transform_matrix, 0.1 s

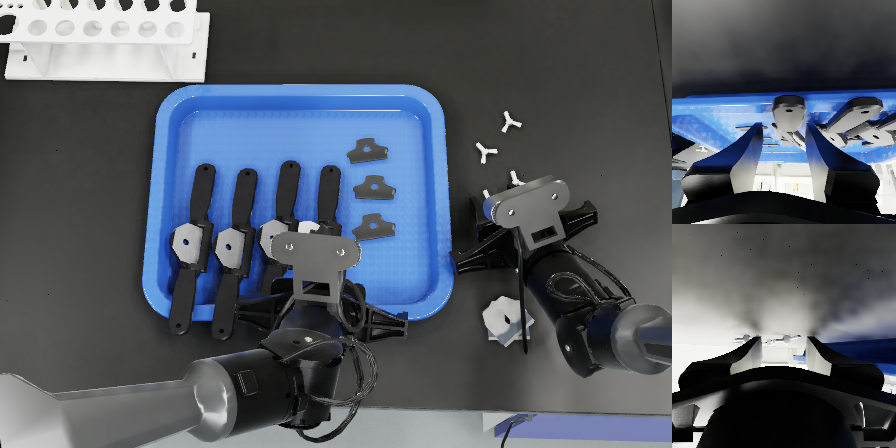R 337 -179 16, 81 28 -52, -35 94 -5, 40. L 225 16 48, 62 -8 -78, 9 100 -3, 39. Camera -3 0 846, 35 0 -94, 1 -100 0
right matrix: -0.472 -0.349 0.810 0.337 -0.218 0.936 0.276 -0.179 -0.854 -0.046 -0.518 0.016; gripper: 0.040
left matrix: -0.780 0.090 0.619 0.225 0.051 0.995 -0.081 0.016 -0.624 -0.032 -0.781 0.048; gripper: 0.039

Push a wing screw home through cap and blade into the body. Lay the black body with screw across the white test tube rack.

right matrix: -0.490 -0.352 0.798 0.335 -0.224 0.935 0.275 -0.180 -0.843 -0.044 -0.537 0.012; gripper: 0.038
left matrix: -0.784 0.090 0.615 0.226 0.062 0.996 -0.067 0.020 -0.618 -0.014 -0.786 0.041
